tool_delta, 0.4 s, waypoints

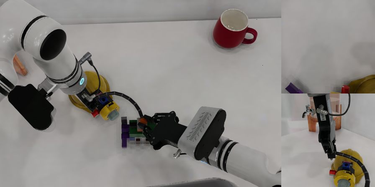R 12 667 242, -71 51 49, 57 1 82, 15. L -123 665 293, 7 99 12, -71 -4 70, 15. Camera 775, 0 90 43, 100 0 0

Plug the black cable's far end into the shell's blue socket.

R500500500500500500485 L478494501499500507485
